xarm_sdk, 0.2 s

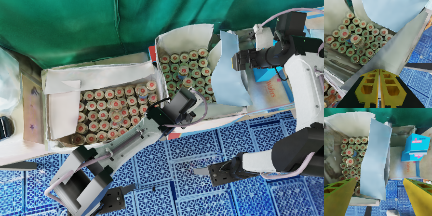R 357 -384 392, 46 -2 -89, -6 -100 0, 93. L 258 -135 282, 30 -52 -80, -87 -50 -1, 0. Camera 52 10 992, 31 -7 -95, -22 -98 0
right.set_servo_cartesian([356.7, -383.7, 392.2, -179.8, -27.1, -3.5])
right.set_gripper_position(845)
left.set_servo_cartesian([257.8, -135.2, 282.1, -179.4, -36.8, -60.6])
left.set_gripper_position(0)

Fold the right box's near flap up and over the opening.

right.set_servo_cartesian([356.8, -383.6, 392.2, -179.8, -27.2, -3.5])
right.set_gripper_position(850)
left.set_servo_cartesian([264.0, -138.8, 275.3, -179.9, -34.8, -61.8])
